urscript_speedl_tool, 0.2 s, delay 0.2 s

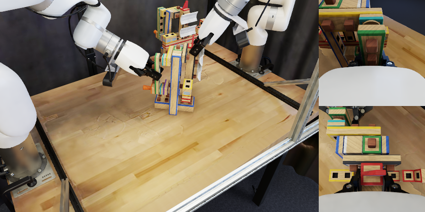R 128 445 854, -50 86 7, 16 1 99, 31. L -3 518 810, 85 50 -14, -16 1 -99, 31. Camera 700, 0 64 77, 100 0 0

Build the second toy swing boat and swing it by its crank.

speedl(in_tool([0.000, 0.000, 0.000, 0.00, 0.00, 0.00]), a=5) # right
rq_move(255) # right
speedl(in_tool([0.019, 0.006, 0.020, -0.03, -0.06, 0.06]), a=5) # left
rq_move(255) # left
